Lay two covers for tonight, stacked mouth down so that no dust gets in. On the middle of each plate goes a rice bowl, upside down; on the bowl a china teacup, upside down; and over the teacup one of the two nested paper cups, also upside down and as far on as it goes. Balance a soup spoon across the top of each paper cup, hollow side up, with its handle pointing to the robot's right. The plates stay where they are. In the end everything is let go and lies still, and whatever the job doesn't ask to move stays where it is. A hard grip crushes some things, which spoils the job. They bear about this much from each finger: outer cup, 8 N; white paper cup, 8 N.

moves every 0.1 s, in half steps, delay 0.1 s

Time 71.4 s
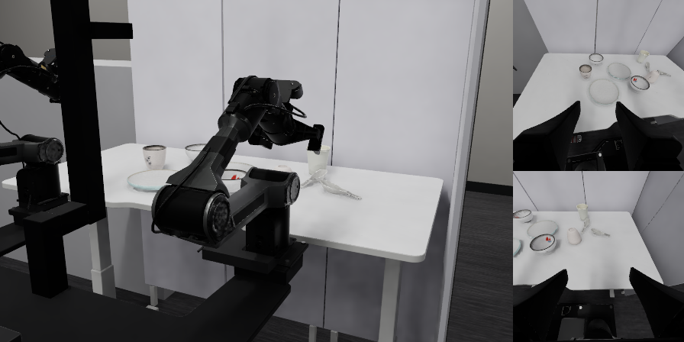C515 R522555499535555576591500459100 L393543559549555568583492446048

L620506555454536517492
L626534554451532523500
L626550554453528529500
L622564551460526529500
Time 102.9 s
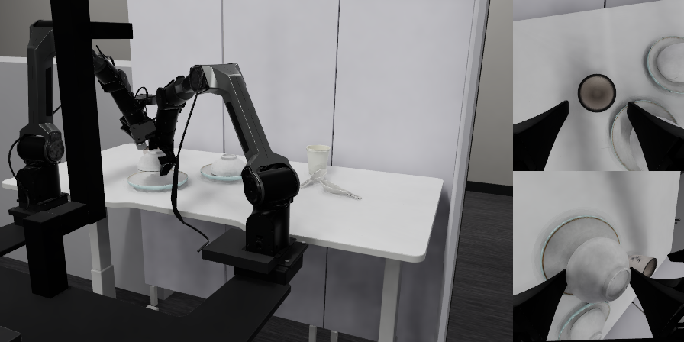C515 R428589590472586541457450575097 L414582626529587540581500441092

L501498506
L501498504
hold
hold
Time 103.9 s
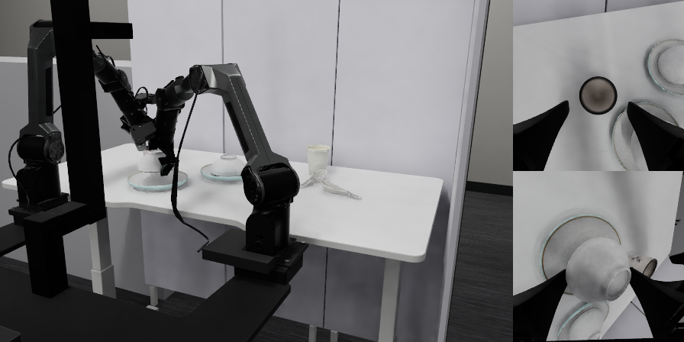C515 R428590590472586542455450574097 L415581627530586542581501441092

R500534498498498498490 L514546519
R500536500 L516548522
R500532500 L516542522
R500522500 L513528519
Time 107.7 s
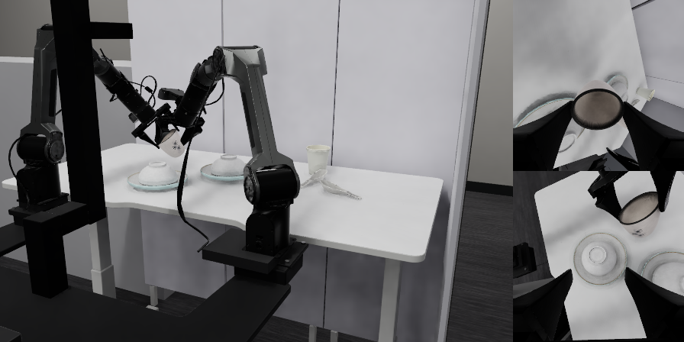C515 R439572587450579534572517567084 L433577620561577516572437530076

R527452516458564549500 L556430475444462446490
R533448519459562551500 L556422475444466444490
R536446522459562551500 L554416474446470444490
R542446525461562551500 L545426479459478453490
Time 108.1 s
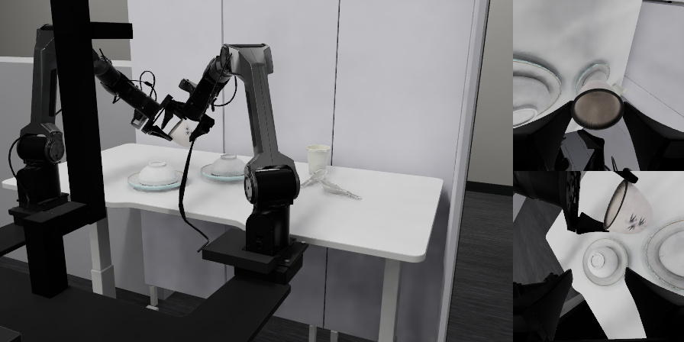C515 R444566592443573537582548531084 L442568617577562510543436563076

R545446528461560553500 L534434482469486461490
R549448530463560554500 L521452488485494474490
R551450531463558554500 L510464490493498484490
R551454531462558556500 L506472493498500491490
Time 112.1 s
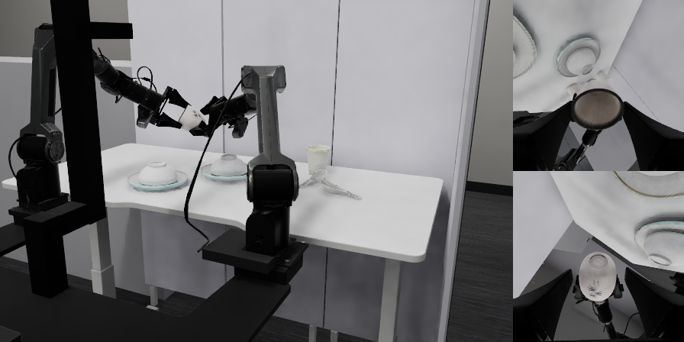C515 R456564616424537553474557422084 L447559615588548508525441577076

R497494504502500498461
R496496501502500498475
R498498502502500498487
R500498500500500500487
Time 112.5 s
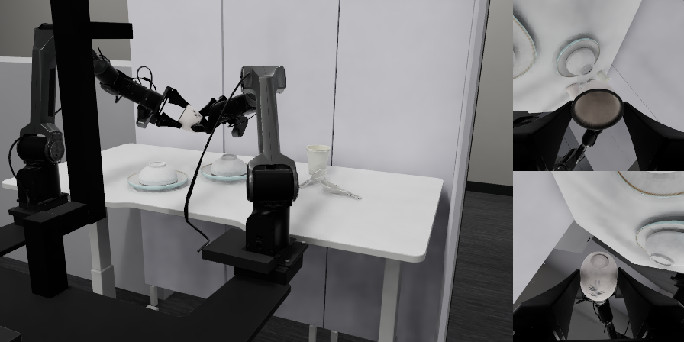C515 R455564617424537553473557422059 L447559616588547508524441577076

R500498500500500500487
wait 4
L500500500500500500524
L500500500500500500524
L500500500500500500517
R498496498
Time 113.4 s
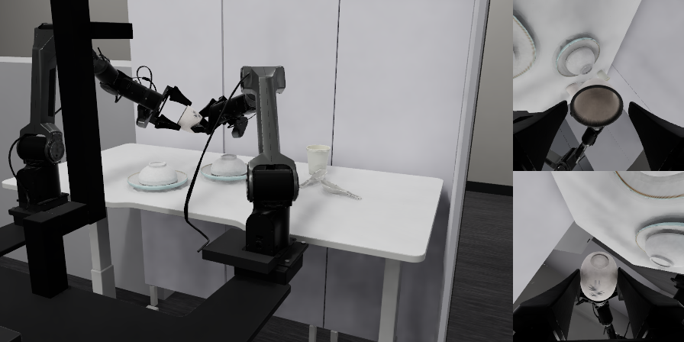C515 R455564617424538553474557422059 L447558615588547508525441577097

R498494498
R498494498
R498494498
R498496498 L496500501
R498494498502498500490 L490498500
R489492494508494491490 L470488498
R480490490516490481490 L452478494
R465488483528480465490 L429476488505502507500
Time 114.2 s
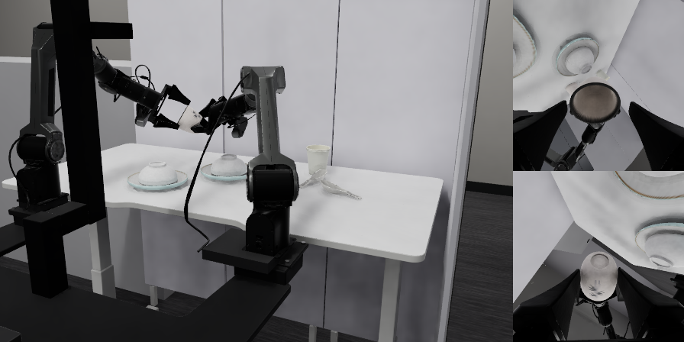C515 R455564617424538553475558422059 L445557616588547509524440577097

R453484478539474451490 L416476481509502514500
R450486476546470442490 L405484475525504529500
R452490476552470437490 L398494469536506542500
R458498477552468435490 L390502468547506552500
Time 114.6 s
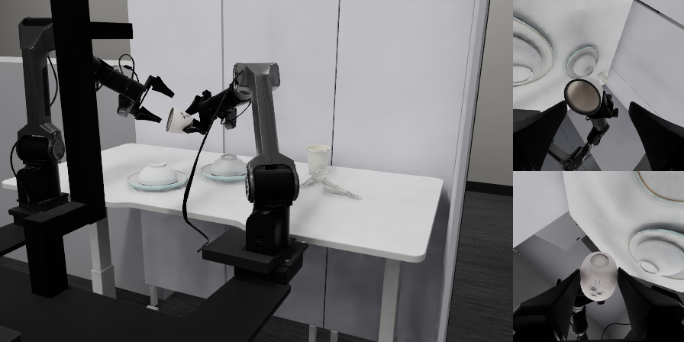C515 R447563612426547548503574433059 L431551613584553513530436570097

R463504480552468435490 L384508470551506559500
R471508484550466437490 L380508476553504562500
R474508487552466437490 L376506479554504564500
R478504489552466437490 L373500481554502566500
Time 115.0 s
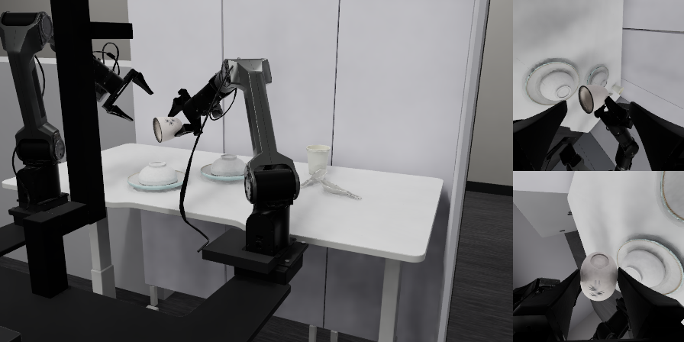C515 R439565607434559546542580457059 L414551606566570526553431550097

R478500489553464437490 L373496482554502568500
R478498489555464440490 L373490481551500570500
R478498489555462440490 L373486481549500571500
R480502488553462439490 L380480480545500568500
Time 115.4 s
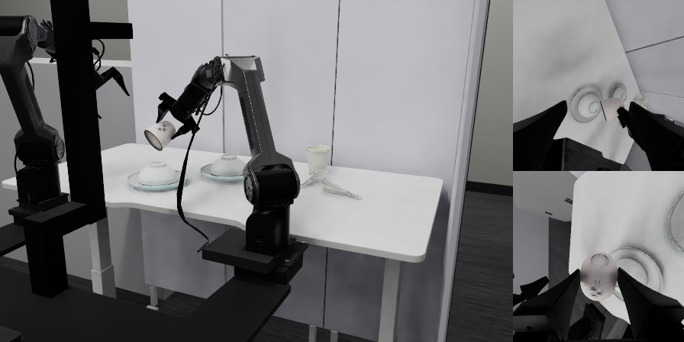C515 R433566603444567549573568490059 L395549601540579547577443529097

R481508484553460439490 L386474481543498568500
R483512484551458441490 L411478486534498554500
R485514485549456440490 L432480492527498540500
R489516485546456442490 L459488500516498524500
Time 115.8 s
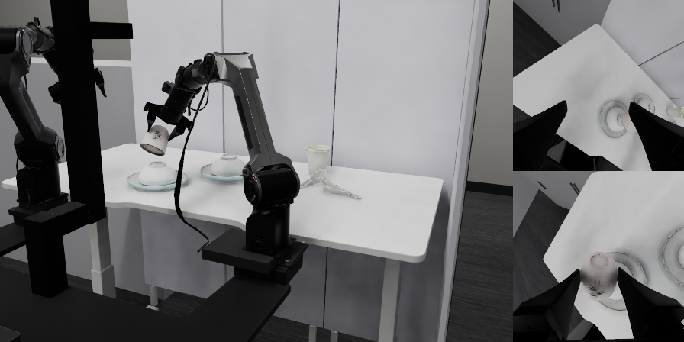C515 R429569598453571552588541524059 L379546597515576564592466519097

R490516488544456444490 L477494503508498512500
R493508493535466456490 L487496505505498507500
R494502499529474467490 L491498506503498505500
R497494505520484484490 L491498506
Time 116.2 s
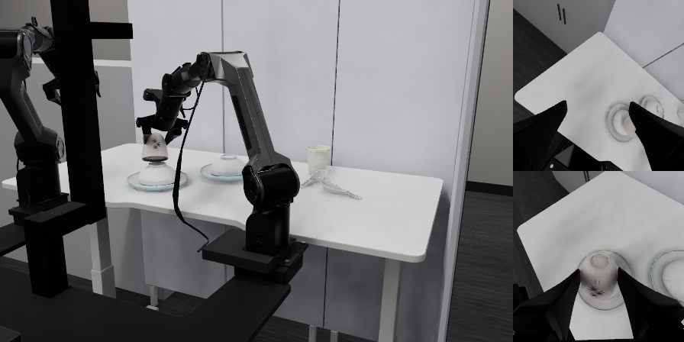C515 R427573593461574555587510549059 L376546596510574566594471518097

R500492508514492491490 L493498507
R502492509511496496490 L494498507
R502492509509498498490 L495498505
R500492508508498500490
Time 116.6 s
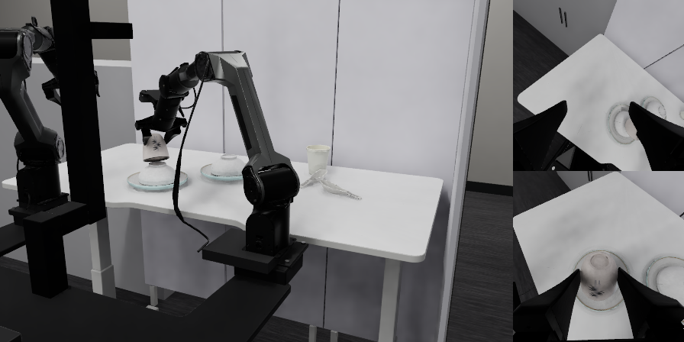C515 R427573593462574556585503553059 L375545597509573568594472518097

R500492508508498500490
R500492508506498499490
R499492506
R499494504
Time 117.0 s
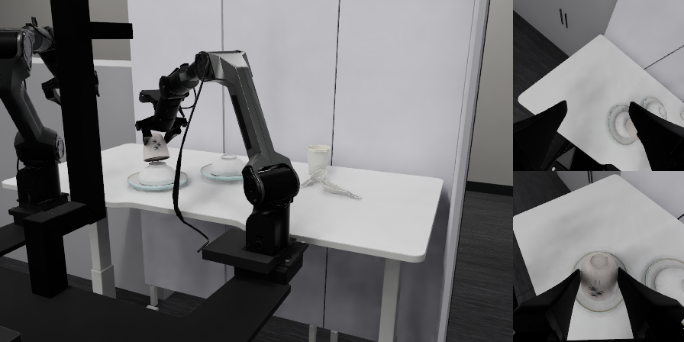C515 R427573594462573558585501553059 L375545597508573568594473518097

R499494504
R499494504
R500496502
R500496502
R500496502
R500496502
hold
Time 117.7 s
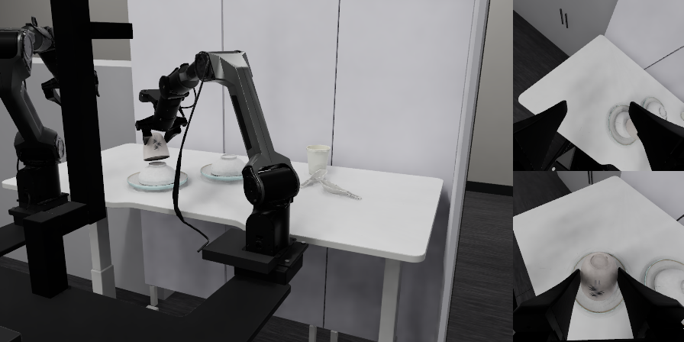C515 R426573594462572558584501554059 L375545597508573568594473518097

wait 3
R502506500
R504512501
R506524501496500497490
R508536502495500497490
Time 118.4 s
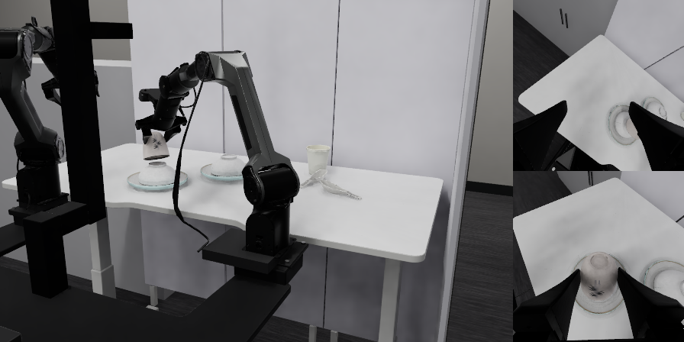C515 R426572594462572559584501554059 L375545597508573568594473518098

R508546500493500494490
R507550497491500496490
R505546497493500496490
R505540495495500497490
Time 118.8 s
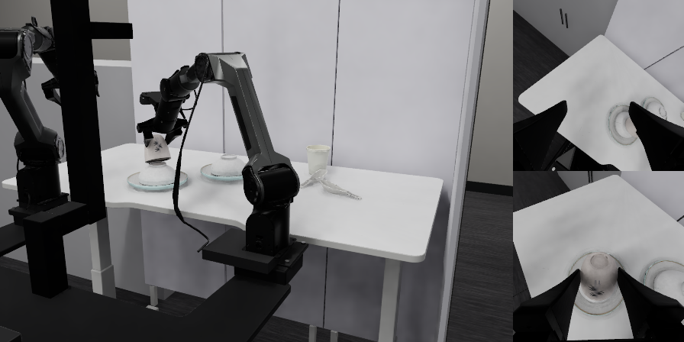C515 R427575595462572558584500555059 L375545597508573568594473518098

R505536495493502496490
R506534493493502496490
R506534493493502496490
R506534493493502496490
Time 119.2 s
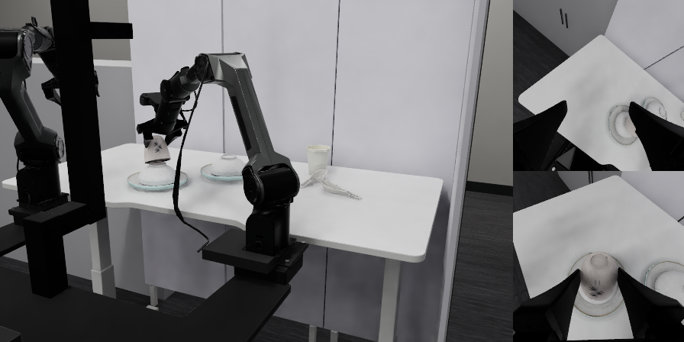C515 R427575595462572558584500555059 L375545597508573568594473518098

R506534493493502496490
R506532491493500496490
R506526491493500496529
R506522491495500497529
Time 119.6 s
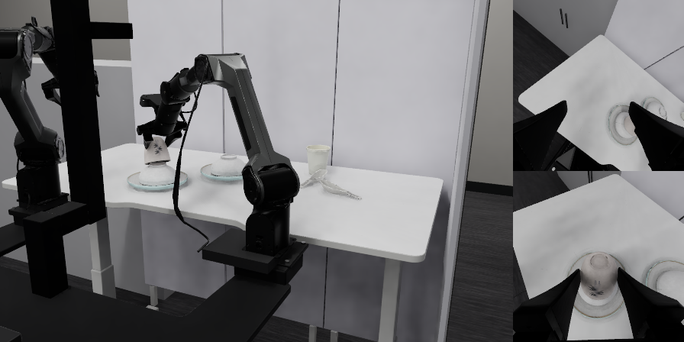C515 R427577595462572558584500554063 L375545597508573568594473518098

R503514495496500497520
hold
R500494502
R500494502
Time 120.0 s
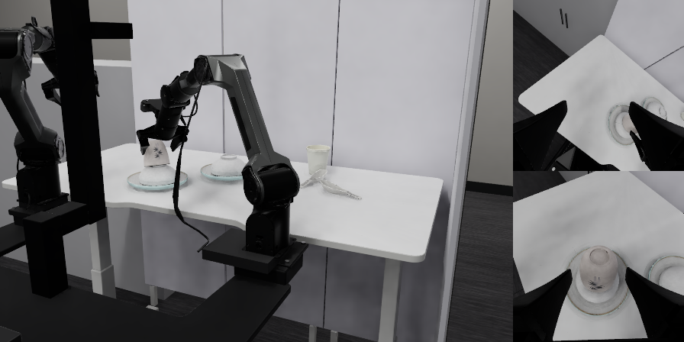C515 R428580594464574556584500554087 L375545597508573568594473518098

R500494502
R503488496 L519504506498508500487
R506482491 L536508513496516501487
R515466476 L574516525489532502492
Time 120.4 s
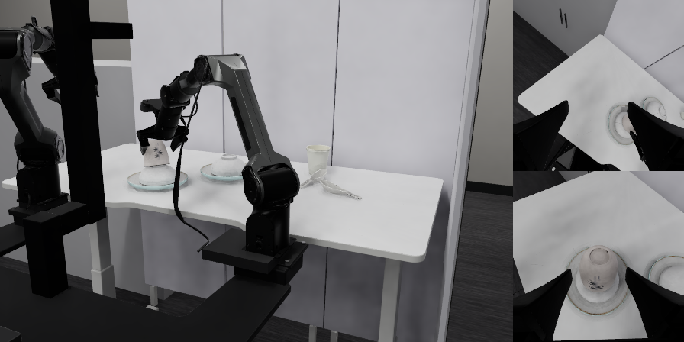C515 R428580594464574556584500554087 L376545597510573568595473516089

R524448464 L605526537485544503500
R544428454500504502500 L631534537483552505500
R561418451500506502500 L644536533485554505500
R590416457500512502500 L650538524487552504500
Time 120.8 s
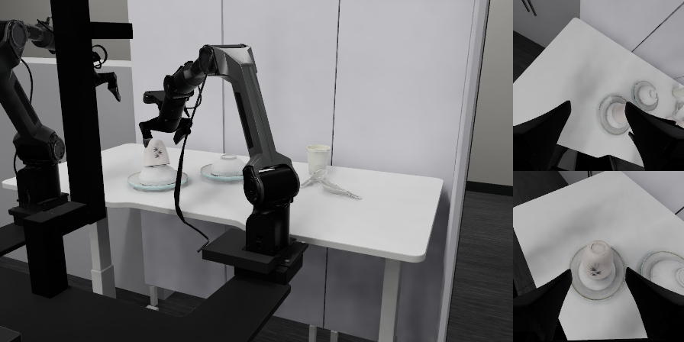C515 R432572588464574556584500554087 L393549603525579556596474495085

R611418463499518504500 L653540519489550502500
R630428465499522504500 L655540511493546503500
R637438467499526504500 L656540505496544501500
R640446463502528502500 L656540495498540500500
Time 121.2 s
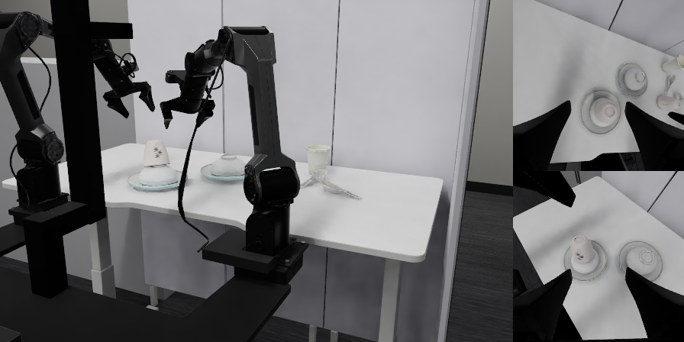C515 R451558583469574560590502544087 L418556606537583542592475470085

R642450461502530502500 L655540489500538498500
R640452455504530503500 L656540476503536496500
R639452450505532503500 L655540470503534495500
R636452442507532504500 L651538457506532493500
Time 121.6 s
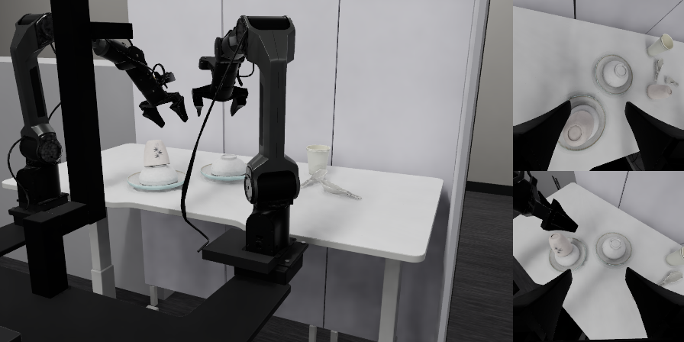C515 R475549577479572566596502528087 L442564604545583532583474451085

R634452435509534504500 L649536449506532493500
R631456429511536504500 L646532434508532491500
R630460424512536502500 L643528427508532491500
R622470421512536502500 L637526416508532491500
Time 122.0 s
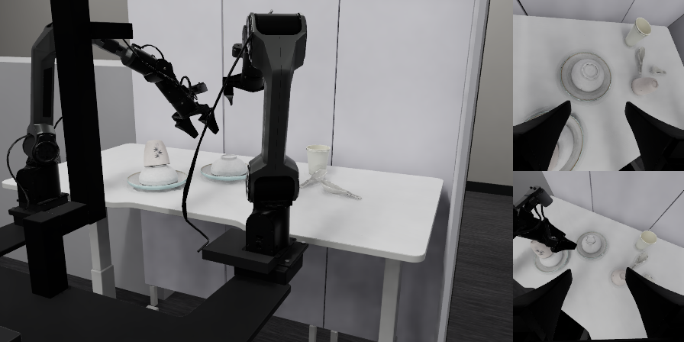C515 R498540567492568573600503509087 L466570596553581526572474436085

R614476419512536500500 L633524409506532491500
R585484434510528500500 L627524399507534493500
R559490449508522500500 L621524394509536494500
R530494473504512499500 L619528397515540497500
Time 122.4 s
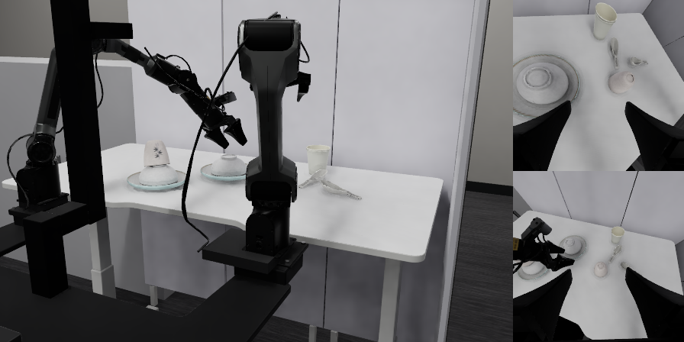C515 R517536555506563578599503489087 L488575581560578518558473423085

R513498488 L617532403520544500500
R505500495 L605536444531544508500
R503502496 L592542480538544516500
R503502496 L556538513537534520500
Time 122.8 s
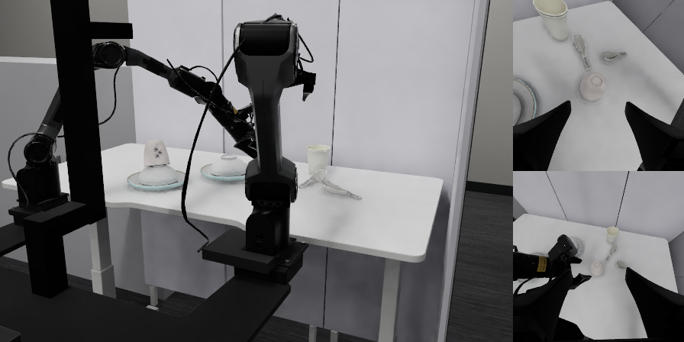C515 R519535553509562578599503486087 L507581568563576512538483409085

L531532529531524519500
L510520522520512514500
L502510513511506508500
L497506505505504505500
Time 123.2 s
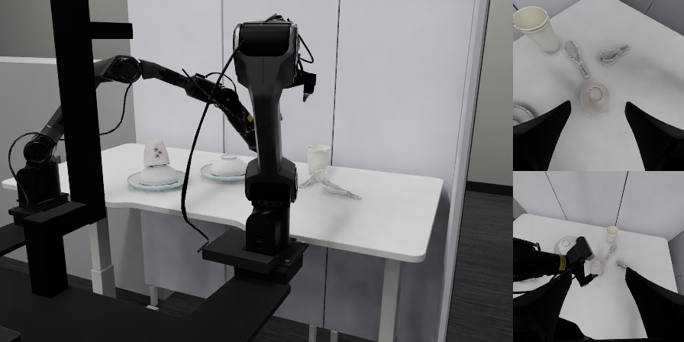C515 R519536552509562578599503486087 L513585572559579516527499404085

L496504501
L498504502
L498504500
hold
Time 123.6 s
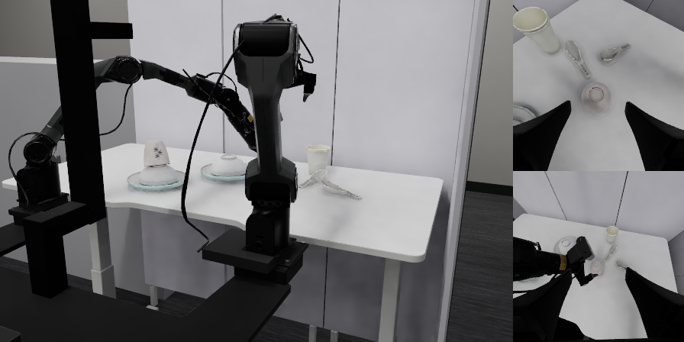C515 R519536552509562578599503486087 L513585572558580516526500404085

hold
hold
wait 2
L504508503
L505514505
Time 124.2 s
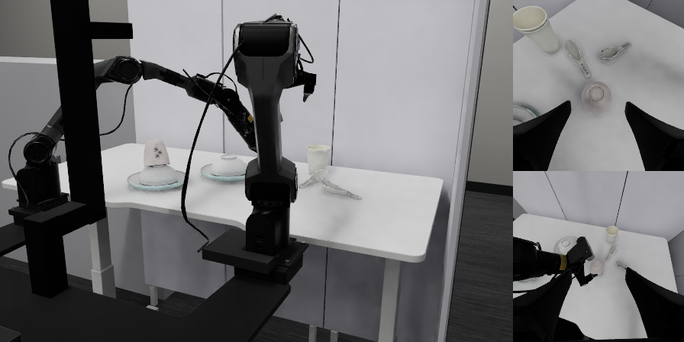C515 R519536552509562578599503486087 L513586572558580516526501403085

L514530509500500502500
L522542513
L526544513
L522540511500500502500
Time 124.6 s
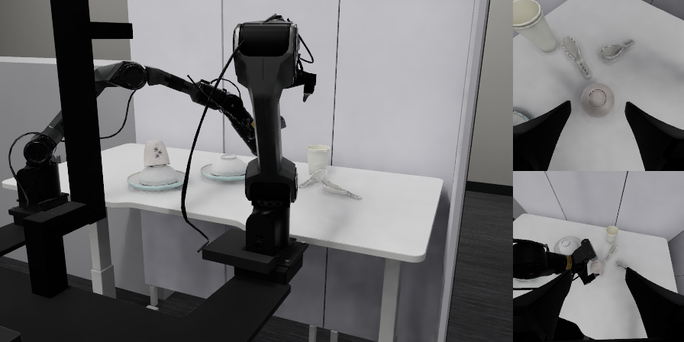C515 R519536552509562578599503486087 L516591574557581516525502403085

L519526508
L513514505
L506506501
hold
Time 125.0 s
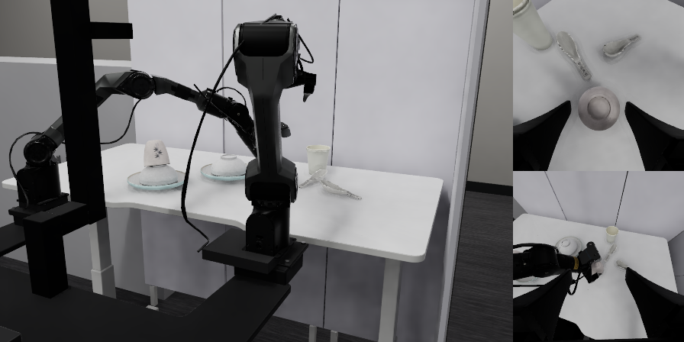C515 R519536552509562578599503486087 L518596575556581516525502403085

hold
hold
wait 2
L500498500500498500461
L500500500500498500461
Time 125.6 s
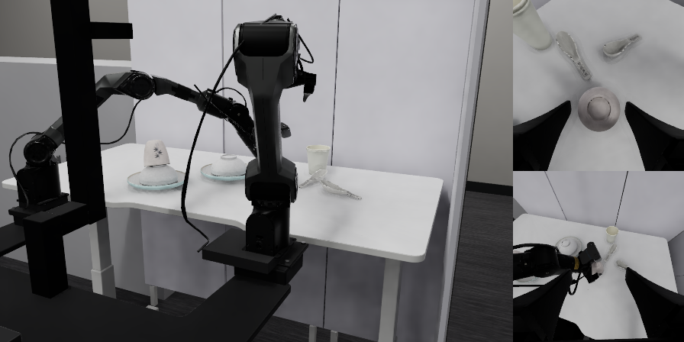C515 R519536552509562578599503486087 L518596575556581516525502403078

L500500500500500500475
L500500500500500500480
L500500500500500500480
L500500500500500500480
R515502507498502500500 L500490500
R530502514496506499500 L500480502
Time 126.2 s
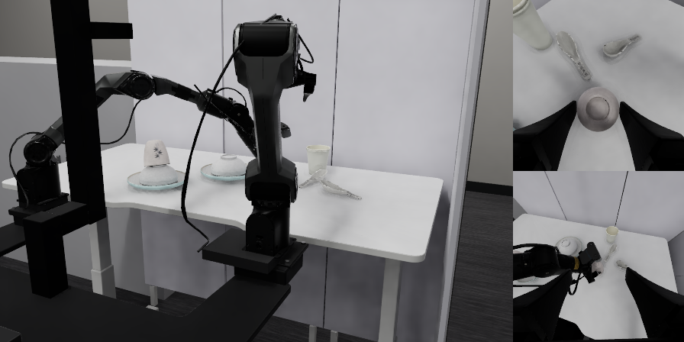C515 R520536552510562578599503485087 L518596575556581516525502403067

R561508531492512498500 L489462516498494500490
R584514548490516498500 L478444530496490499490
R599526565488514498500 L459426563493480496490
R603534576488512498500 L447412589491472494490
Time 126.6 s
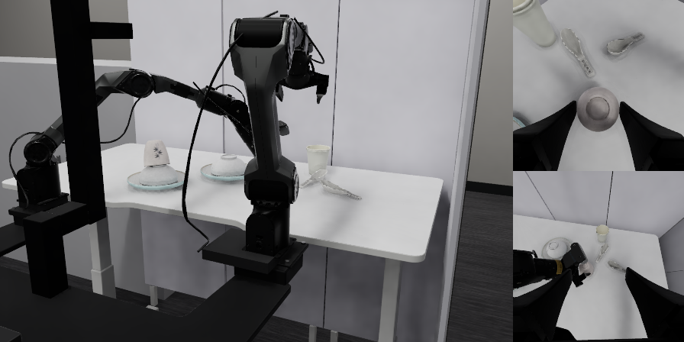C515 R531538557517565574597501477087 L516594577554583517528501404067

R587548593490504498500 L442402605493468486490
R571556604492496500500 L442396607496468481490
R546566615493490503500 L443392599503472474490
R528570622495486505500 L446388593508474471490
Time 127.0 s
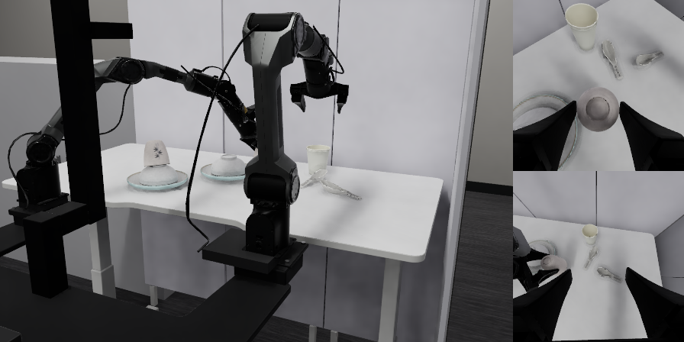C515 R545547571519570568597498474087 L505581594553581523543498410067

R517568628501484504500 L435412589511478478490
R510566631505482505500 L421438586511480488490
R506564634512484502500 L408478573506482501490
R503562635515486499500 L401506564502484511490
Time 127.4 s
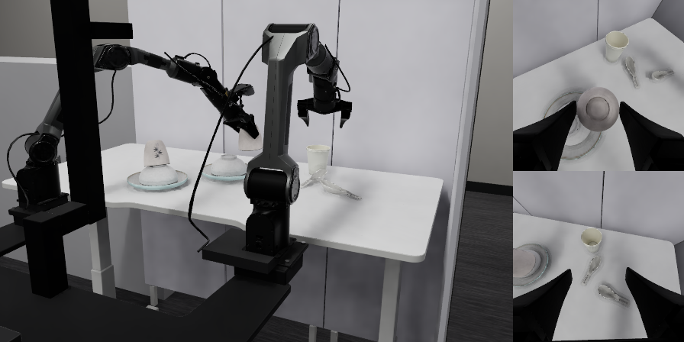C515 R549561591512572569598501482087 L493572608555577533554497416067

R499562624517488497500 L421512547500488510490
R495564615515488495500 L441508531500492510490
R490550588511490496500 L470494516
R491538565509494496500 L489484504
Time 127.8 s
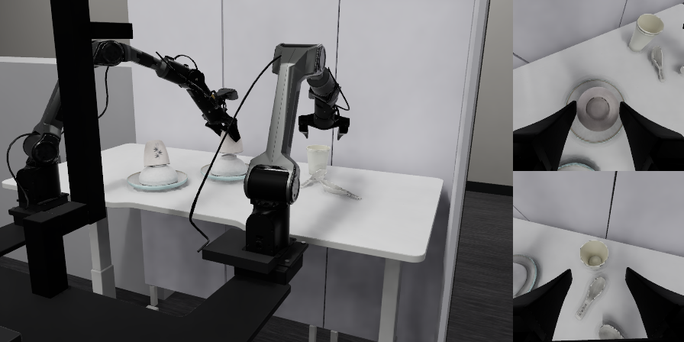C515 R551573610509567574599501488087 L480577616546581536561500421067

R491516537507496497500 L500478500
R492502521 L502478500505502495490
R493494513 L502478500505502495490
R494494511 L502478500505502495490
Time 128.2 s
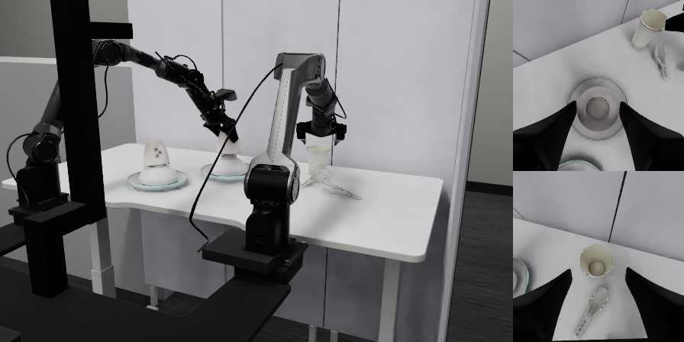C515 R550577615508565576599500489087 L479577616545582536561501421067

R492494509 L505480503505502495490
R493498507 L505486503
R495500503 L504494503
hold
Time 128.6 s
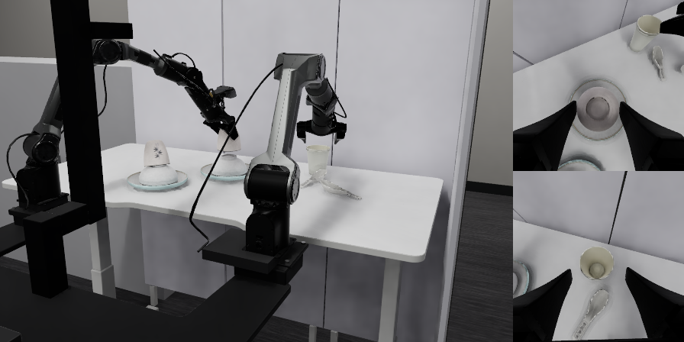C515 R550576616508564576599500489087 L479575616547580537561501420067

hold
hold
hold
hold
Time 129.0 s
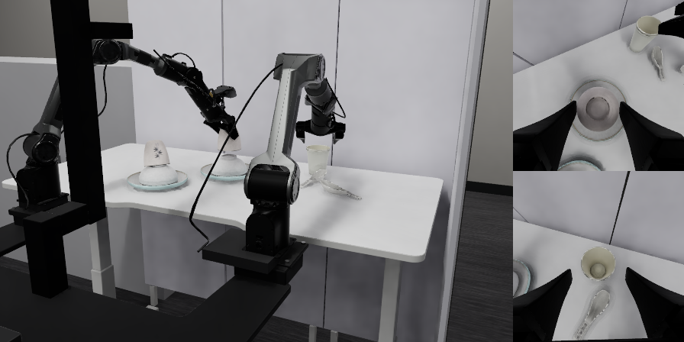C515 R549576616508564577600500490087 L479574616547580537560502420067

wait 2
R501504506 L500504500
R502510513 L498512498
R502518523 L498522498
R503522525 L497530495
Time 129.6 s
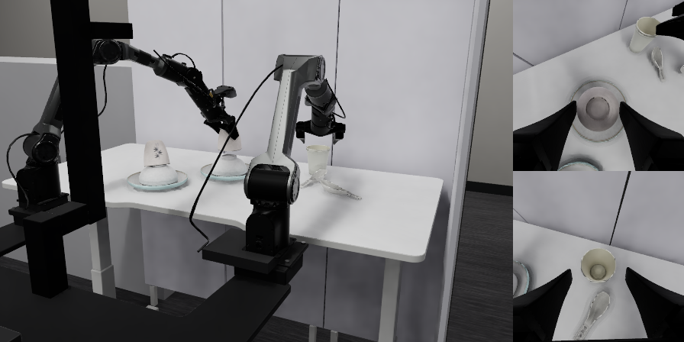C515 R549577618508564577600500490087 L479575616547580537560502420067

R503522525 L496530497
R501516516 L496526497
R500512512 L498526498
R500510510 L498528498
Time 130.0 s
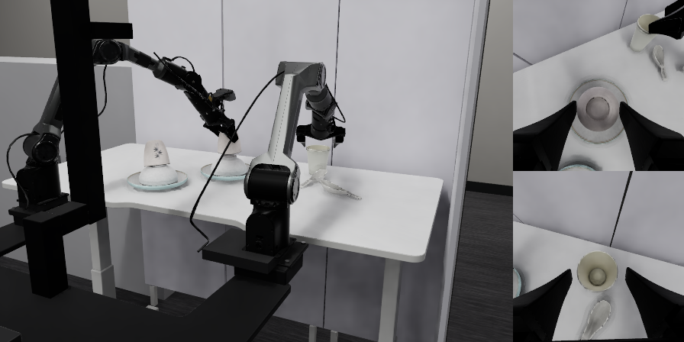C515 R550581621508564577599500490087 L479577616548579538560502420067

R502512513 L496530497
R500512512 L496534497495498503490
R500512510 L497532495495498505490
R499510506 L497530495495500503490
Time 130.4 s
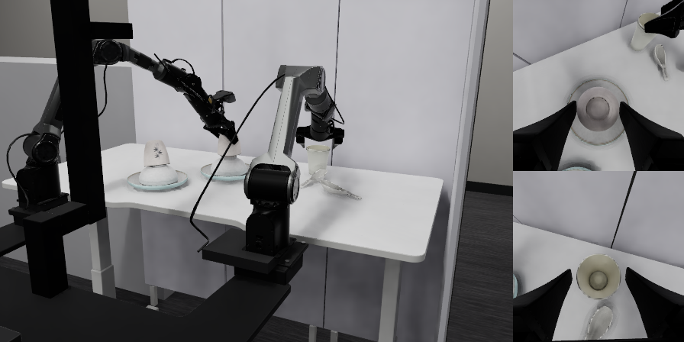C515 R550582624508563577600500490087 L479578616548579538560502420067

R499510506 L496528497
R498506502 L496524497
R498504500 L499522496
R498504498 L499522496
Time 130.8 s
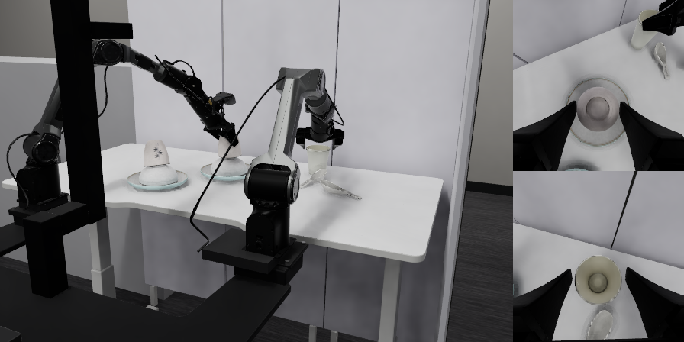C515 R550583625508563577599500490087 L479580616548579538560502420067

R496504497 L497520495
R496504497 L496520497
R496504497 L496516497
R498504498 L498510498498498502522
